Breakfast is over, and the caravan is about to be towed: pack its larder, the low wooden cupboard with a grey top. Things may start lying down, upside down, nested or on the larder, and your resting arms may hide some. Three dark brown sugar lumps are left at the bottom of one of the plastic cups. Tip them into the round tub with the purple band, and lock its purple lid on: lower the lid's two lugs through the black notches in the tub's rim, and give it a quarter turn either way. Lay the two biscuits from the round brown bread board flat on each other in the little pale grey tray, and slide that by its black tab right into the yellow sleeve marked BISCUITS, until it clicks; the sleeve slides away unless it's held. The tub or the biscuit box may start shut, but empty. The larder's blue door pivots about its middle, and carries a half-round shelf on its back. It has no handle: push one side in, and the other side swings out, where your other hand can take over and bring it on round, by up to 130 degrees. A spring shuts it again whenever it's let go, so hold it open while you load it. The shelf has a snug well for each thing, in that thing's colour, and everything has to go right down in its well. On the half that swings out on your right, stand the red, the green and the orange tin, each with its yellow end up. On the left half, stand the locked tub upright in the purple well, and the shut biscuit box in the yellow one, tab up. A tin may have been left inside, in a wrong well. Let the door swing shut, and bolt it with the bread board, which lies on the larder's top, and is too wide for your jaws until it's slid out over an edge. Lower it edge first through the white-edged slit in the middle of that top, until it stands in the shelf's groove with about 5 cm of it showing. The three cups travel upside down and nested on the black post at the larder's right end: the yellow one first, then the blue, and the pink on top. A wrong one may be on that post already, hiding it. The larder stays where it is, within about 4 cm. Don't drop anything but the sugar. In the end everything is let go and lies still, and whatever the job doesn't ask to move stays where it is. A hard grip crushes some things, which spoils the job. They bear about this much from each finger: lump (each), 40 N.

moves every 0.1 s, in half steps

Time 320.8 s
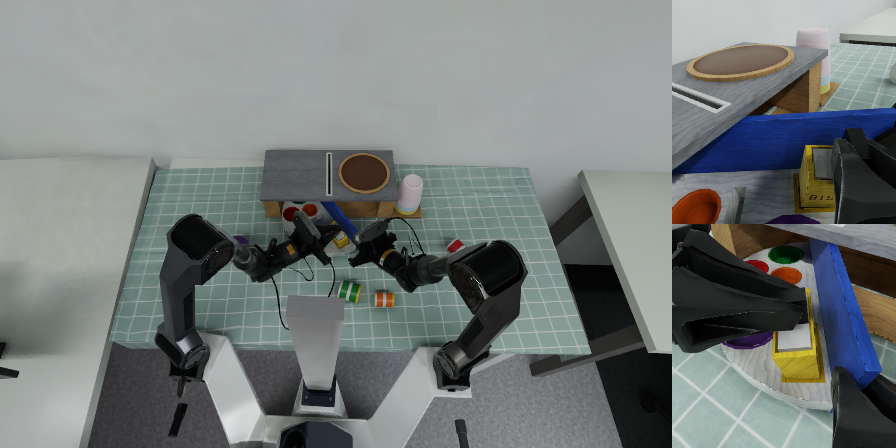C558 R517719368451552570582501557008 L508713371579521558558509419011

R495496509 L498504490
R495496509 L500508496493500503491
R495494509 L502512499487500506491
R495494509 L503514503482500510491
R495494509 L502514506479500511491
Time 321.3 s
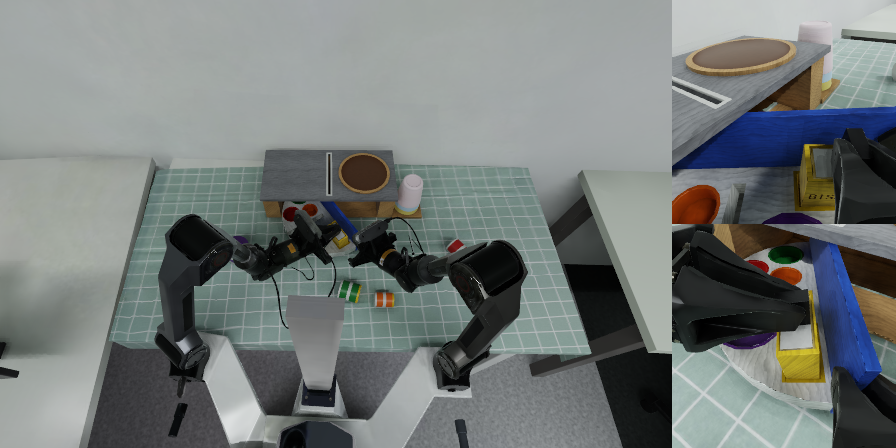C558 R517719368451552570582501557008 L508714372578525558558507419011

R495494509 L503512507479500511491
R495496509 L504512509481500510491
R495494509 L504510509481500512491
R495494509 L505508511481500512491
R495494509 L501502506488500507491
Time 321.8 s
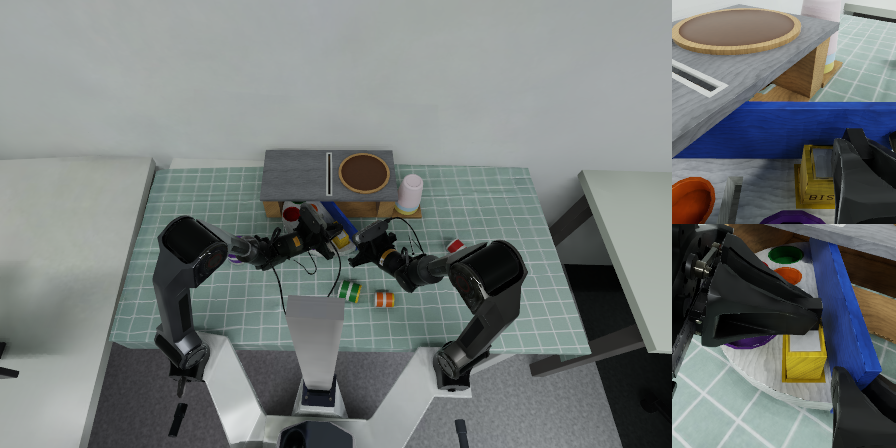C558 R517719368451552570582501557008 L509716374576537554557501418011

R495494509 L499500503493498503491
R495494509
R495494509 L498496501
R495494509 L498496501
R495494509 L498494501
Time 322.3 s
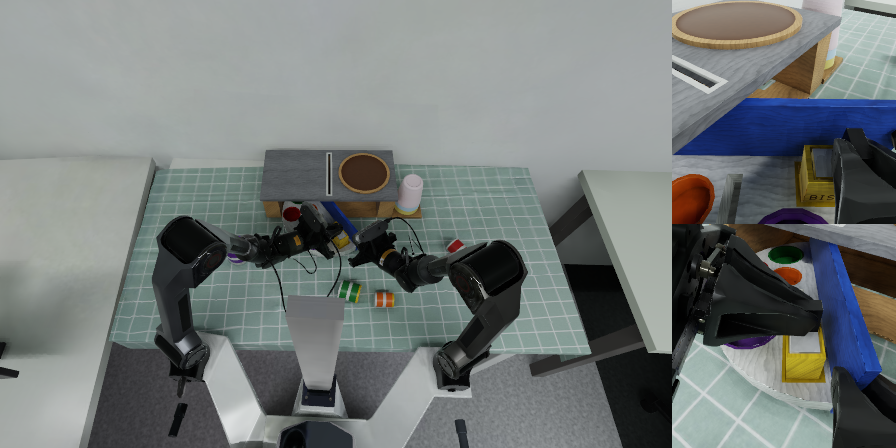C558 R517719368451552570582501557008 L509717374575539553557500418011

R495494509 L500494500
R495496509 L500496500
R495494509
R495494509
R495494509
R495494509
R495496509
R495494509
R495494509 L501504502
R495494509 L502508504
R495494509 L502508504
R495494509 L502506504
R495494509 L502506504
R495494509 L502506504
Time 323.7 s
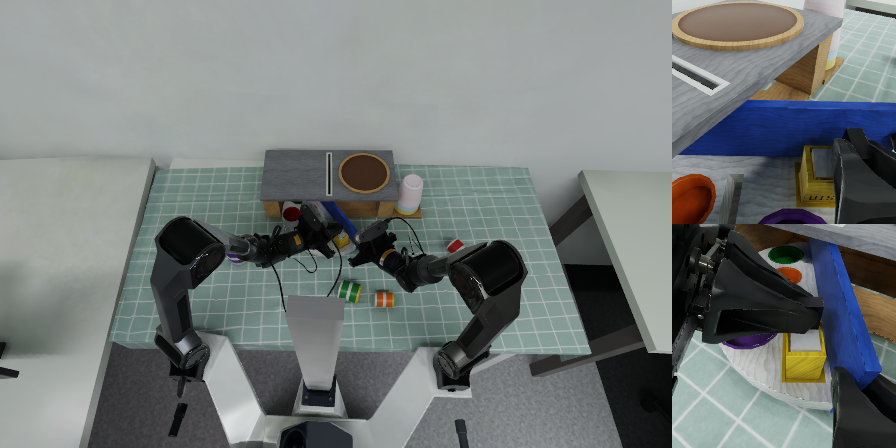C558 R517719368451552570582501557008 L509716374575539553558500418011

R496494511 L502506504500502500514
R495494509 L502506504500502500510
R495494509 L501504502500500500506
R495494509
R495494509
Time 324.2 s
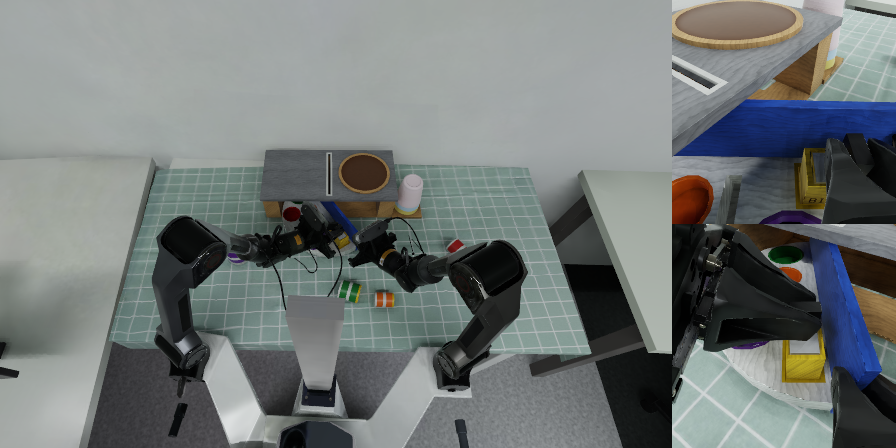C558 R517719368451552570582501557008 L509717374575539553558500418020

R495494509
R495494509 L483494492
R495494509 L471486482
R495494509 L460480478
R495494509 L457476477502498504500
R495494509 L445472482505494511500
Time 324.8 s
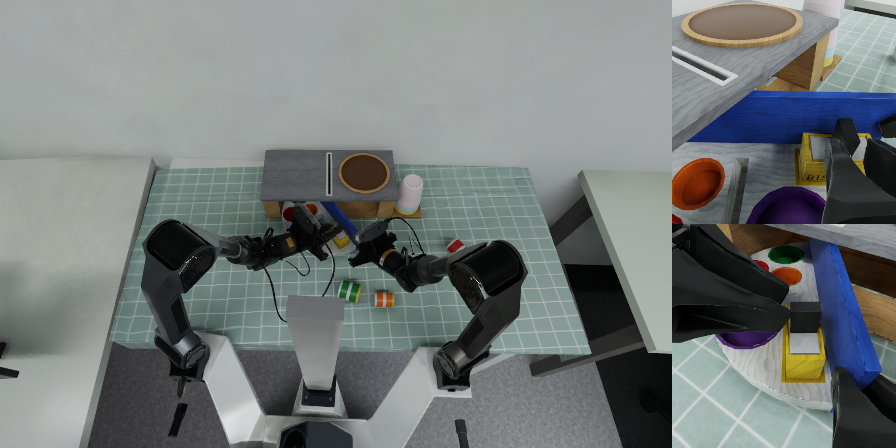C558 R517719368451552570582501557008 L504714371575539554558500419020

R495494509 L431470486506488519500
R495494509 L414478498503480527500
R495494509 L405486506501476532500
R495496509 L425496508498480527500
R495494509 L427500507496480526500
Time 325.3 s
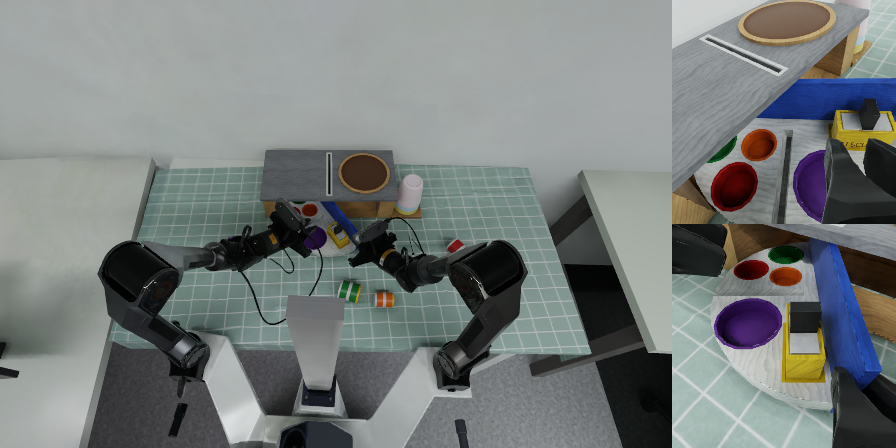C558 R517719368451552570582501557008 L491708371563546562565512425020

R495494509 L424500504495480524500
R495496509 L409500502492476527500
R495496509 L403502498488474529500
R495494509 L426504495488480523500
R495494509 L425506488484482520500
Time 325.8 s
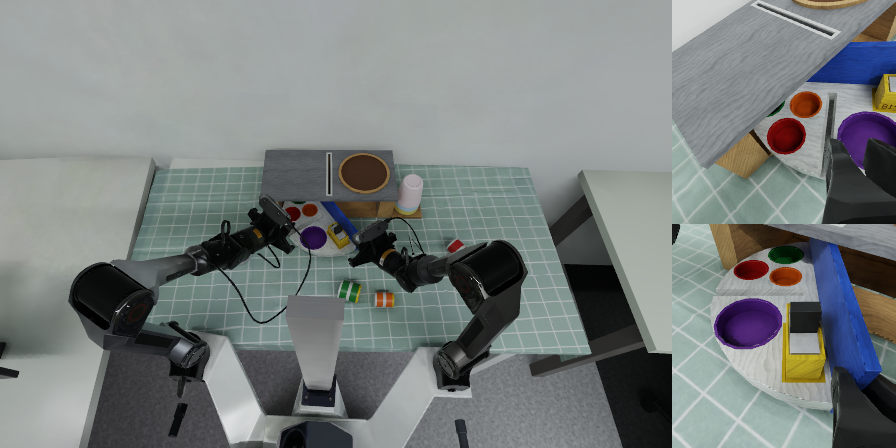C558 R517719368451552570582501557008 L474707373544558568573521435020

R495494509 L418502487482480519500
R495494509 L434500489487484514500
R495494509 L431496486483482516522
R495494509 L423490483481480517522
R495494509 L436492484484484513511
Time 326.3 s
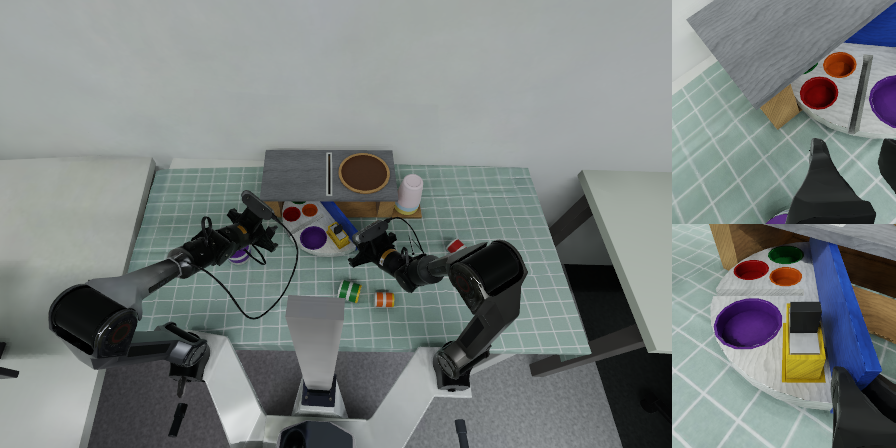C558 R517719368451552570582501557008 L460706371529569566579523442041

R495494509 L433494481477484512525
R496494511 L427496477472482512525
R495494509 L422504470463482511528
R495494509 L428516463458482509517
R495494509 L443526463459486507507
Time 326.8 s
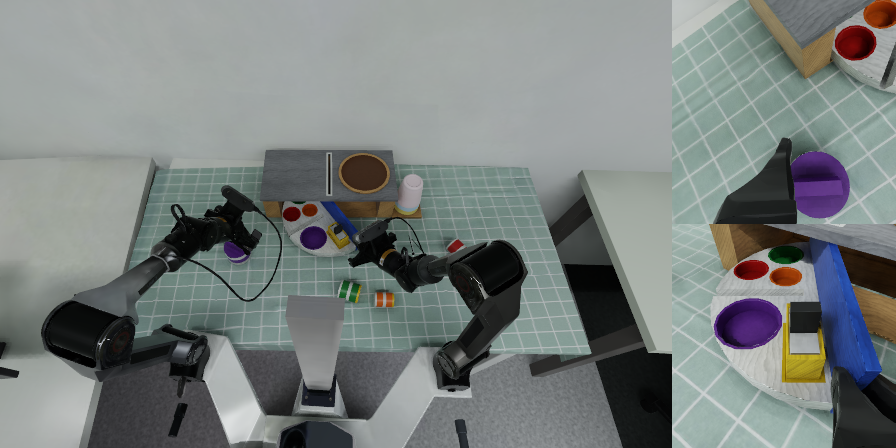C558 R517719368451552570582501557008 L446706367516583554584518449082

R495494509 L455530467463488505500
R495496509 L465534469464490502500
R495494509 L470534471466492502500
R496494511 L478528475472494501500
R495494509 L483524477476496499500
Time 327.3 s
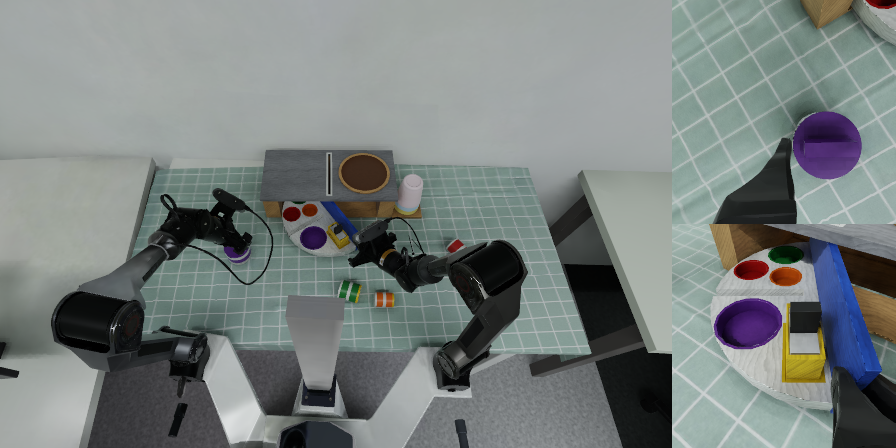C558 R517719368451552570582501557008 L439711363511592538587509452082

R495494509 L487522480478496501500
R495496509 L487520480480498500500
R495494509 L487518480480498500500
R495494509 L490516481482498499500
R495494509 L491516480482498499500
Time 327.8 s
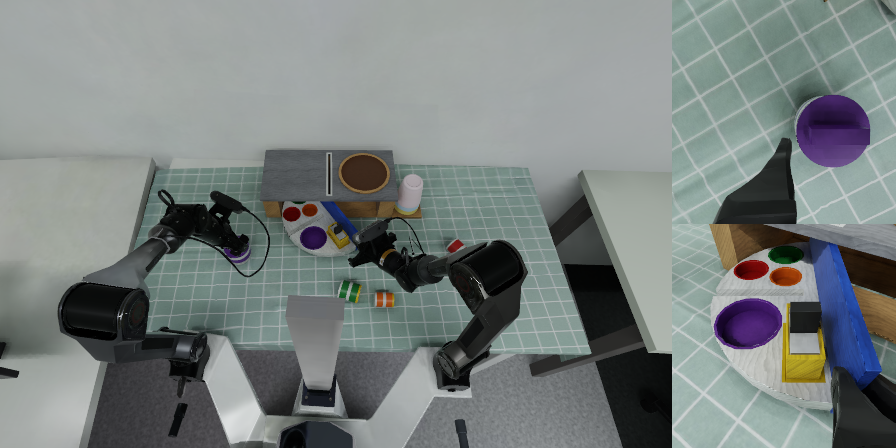C558 R517719368451552570582501557008 L437714361511595529588504454082

R495494509 L495512483487498499500
R495496509 L496508486489498500500
R495496509 L499504487491500499500
R495494509 L497504488493500499500
R495494509 L497504488493500499500
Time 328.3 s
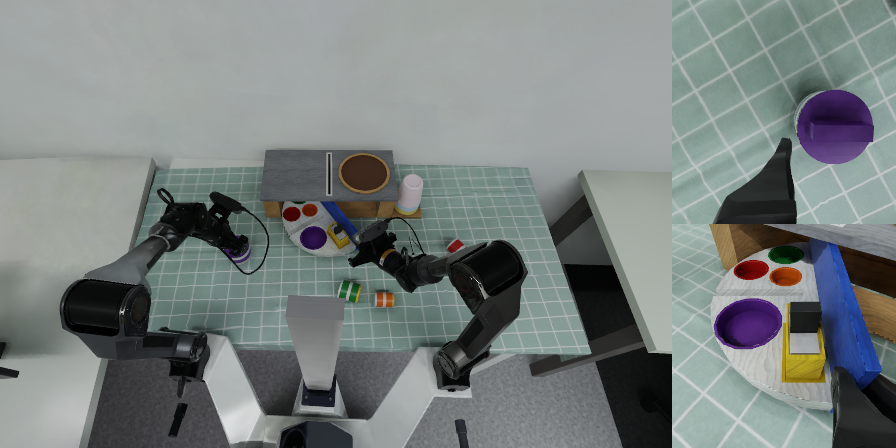C558 R517719368451552570582501557008 L436715360511596527589503454082

R495494509 L499504487494500501500
R495494509 L500504489
R495494509 L501502493
R495494509
R495496509
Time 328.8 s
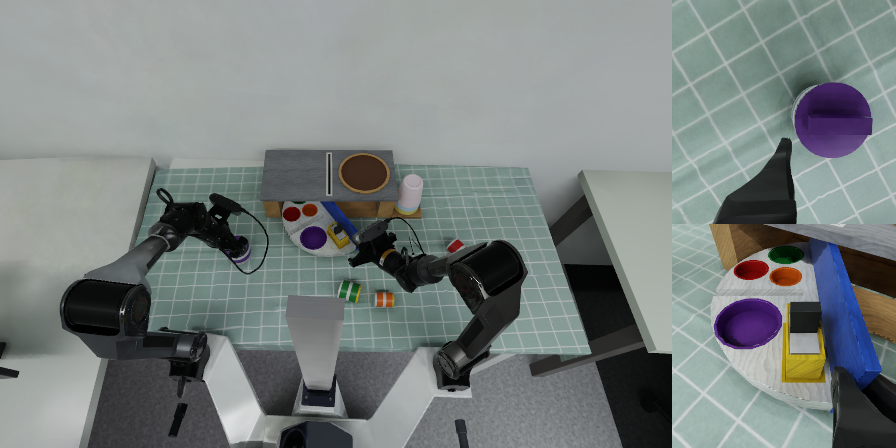C558 R517719368451552570582501557008 L436715359511596525589502454082

R495494509
R495494509
R495494509
R495494509
R495494509
R495494509 L501522508
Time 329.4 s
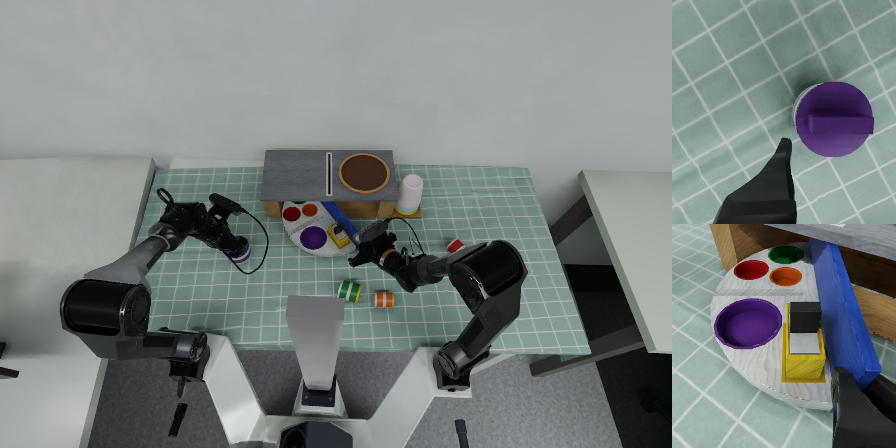C558 R517719368451552570582501557008 L436716359510596524589502454082

R495494509 L503542516501500497500
R495494509 L506554519
R495494509 L509556520
R495494509 L508550518
R495494509 L508546518
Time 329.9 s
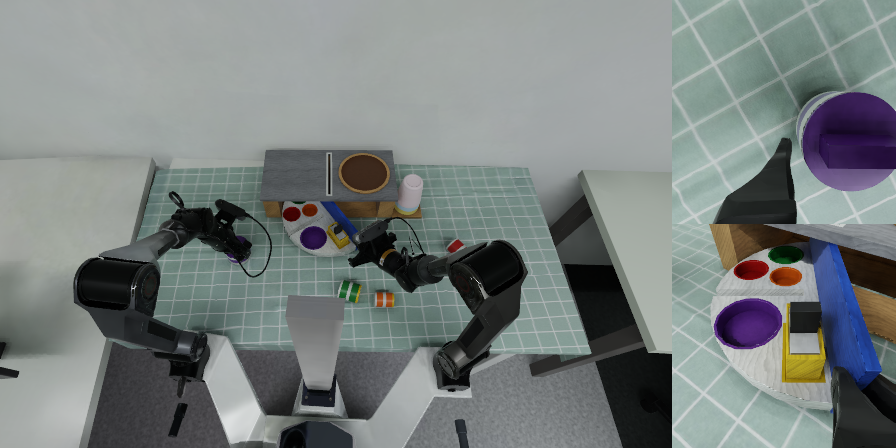C558 R517719368451552570582501557008 L437726361511597523589501455082

R495494509 L506534515
R495494509 L505524511
R495494509 L503512507
R495494509 L504506505
R495494509 L503504503
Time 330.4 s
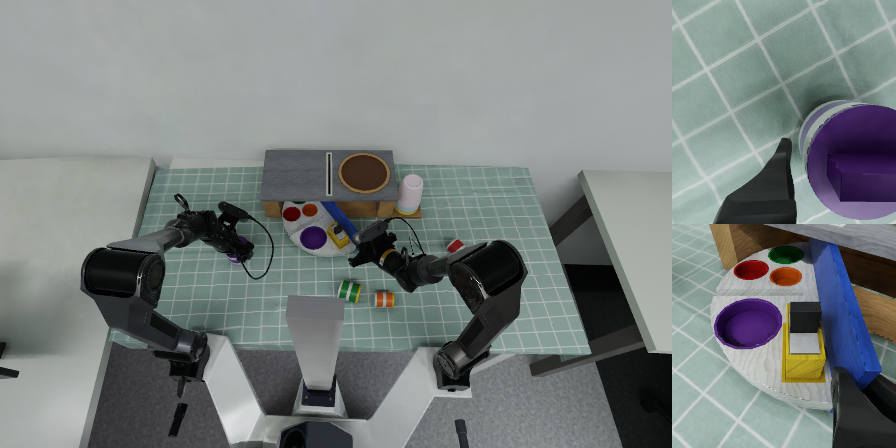C558 R517719368451552570582501557008 L437730362511596524589501455082

R495494509 L503502503
R495494509 L503502501502500499460
R495494509 L501502502502500499460
R495494509 L501502502502500499460
R495494509 L501502502502500499460
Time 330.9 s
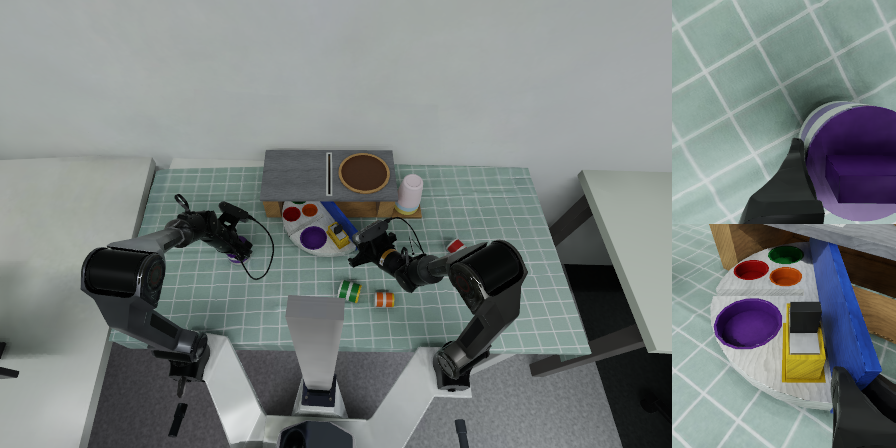C558 R517719368451552570582501557008 L437730362511596524589501454067

R495494509 L501502502502500499460
R495494509 L507480506502502499490
R495494509 L515458511504504498490
R495494509 L539448520506510498490
R495494509 L556442530507516497490
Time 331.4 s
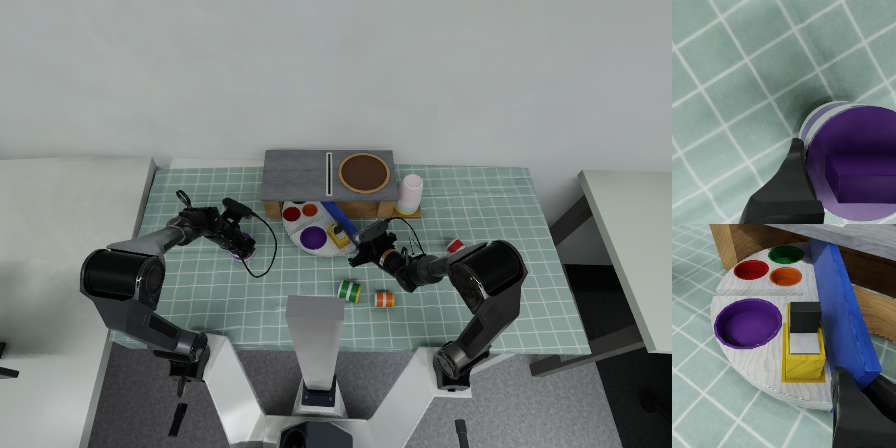C558 R517719368451552570582501557008 L441726364514596525587501450067

R495496509 L571452533509522496490
R495496509 L577460532509524496490
R495494509 L572472526507522495490
R495494509 L575476522505520496490
R495494509 L580478518505522496490
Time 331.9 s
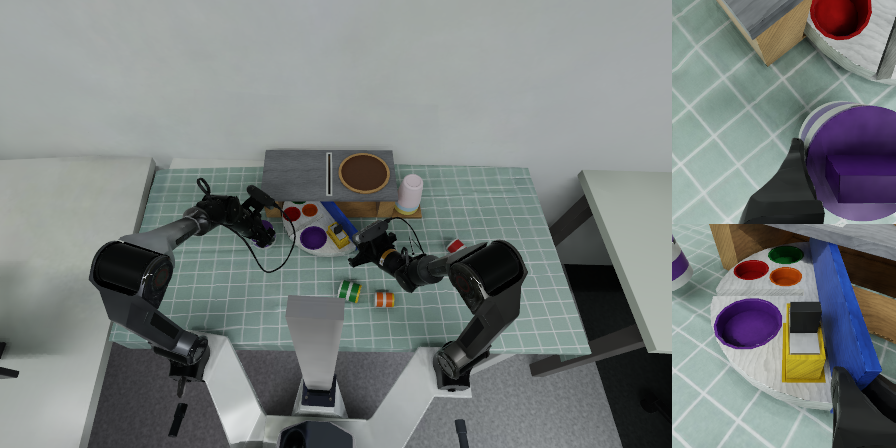C558 R517719368451552570582501557008 L457720370520594528578501438067

R495494509 L584476518506522493490
R495494509 L558482512505516496490
R495494509 L560480509505516496490
R495494509 L569480510507518495490
R495494509 L583476510506520493490
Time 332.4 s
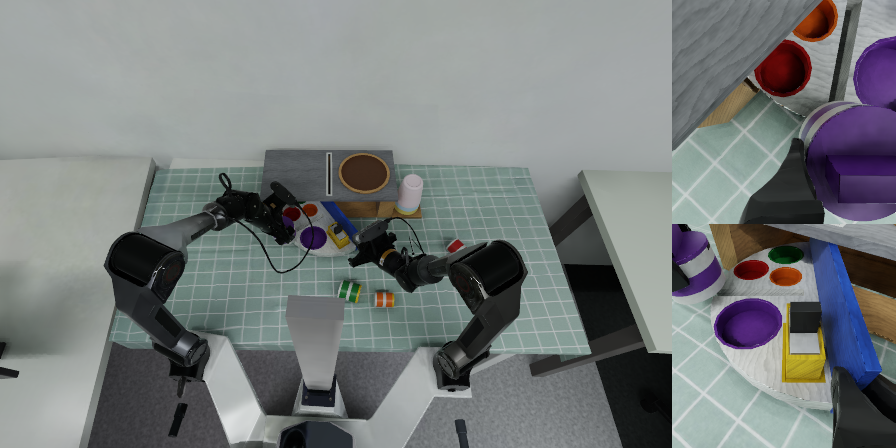C558 R517719368451552570582501557008 L471719372527592527569501428067

R495494509 L560480509504516494490
R495494509 L554482505504514494490
R495496509 L551484502505512496490
R495496509 L552484500505512496490
R495494509 L546484502505510496490
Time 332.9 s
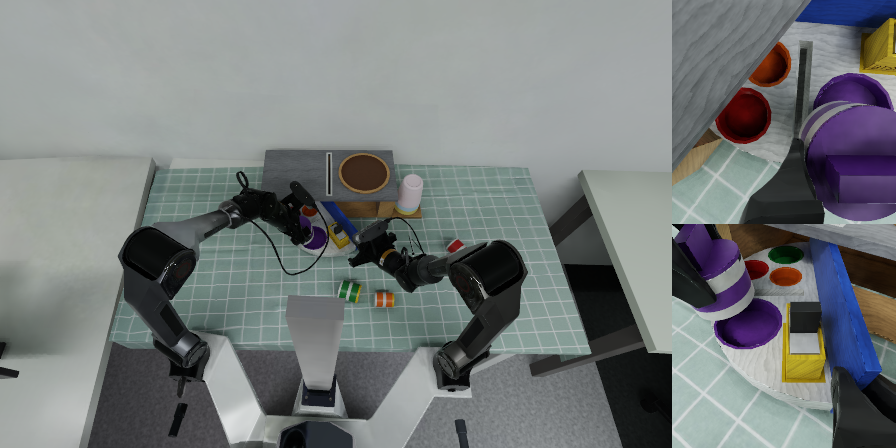C558 R517719368451552570582501557008 L482718372532591526562501421067

R495494509 L537484506505508496490
R495494509 L529488507505506496490
R495494509 L523492508505504496490
R495494509 L521496508505504496490
R495494509 L521496508507504495490
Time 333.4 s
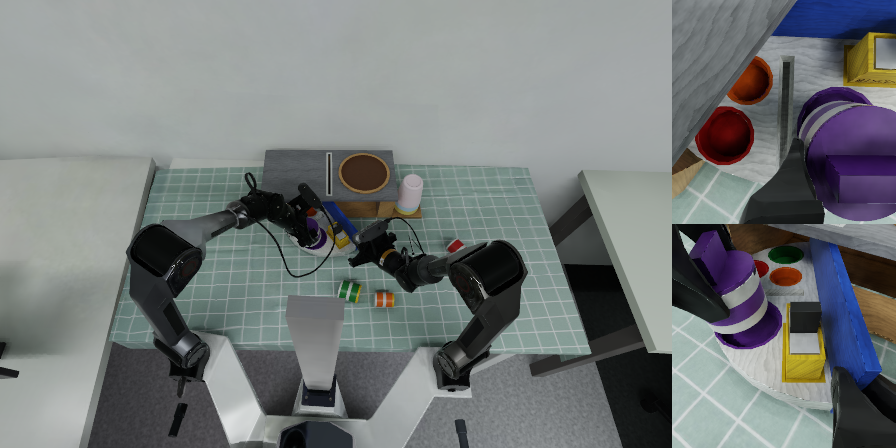C558 R517719368451552570582501557008 L487720371534591525559500419067

R495496509 L519496509507504495490
R495494509 L518496507506504498490
R495494509 L513496505
R495494509 L509492505
R495494509 L506488508
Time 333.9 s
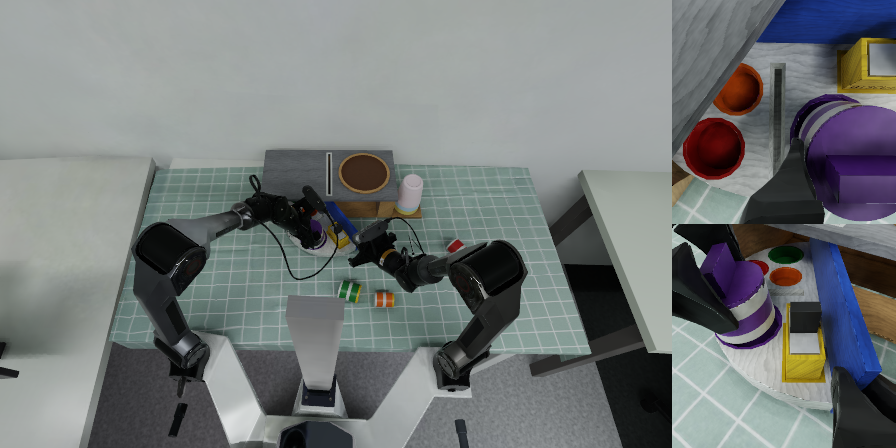C558 R517719368451552570582501557008 L489721371535590524557500418067

R495494509 L504486509
R495494509 L504486509
R495494509 L504486509
R495494509 L504486509
R495496509 L503488507
R495494509 L502492504
R495494509 L501494502
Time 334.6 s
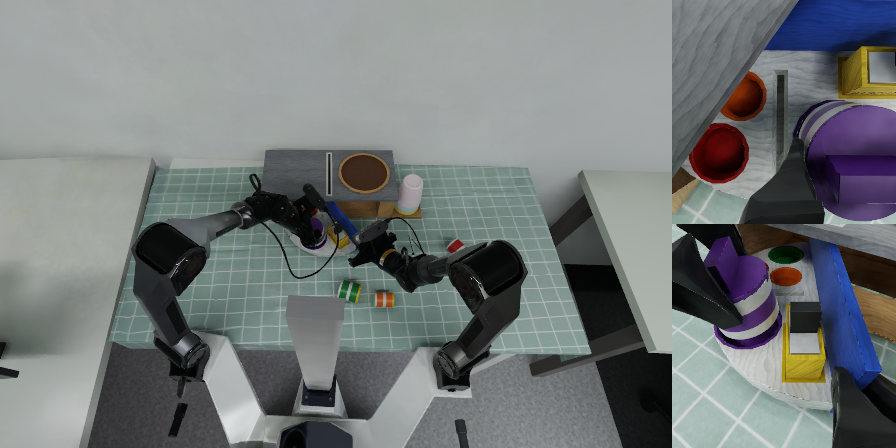C558 R517719368451552570582501557008 L489720372535590526557501418067

R495494509 L501496502
R495494509 L500496500
R495494509
R495494509
R495496509
R495494509
R495494509
R495496509 L499506498
R495494509 L499512498
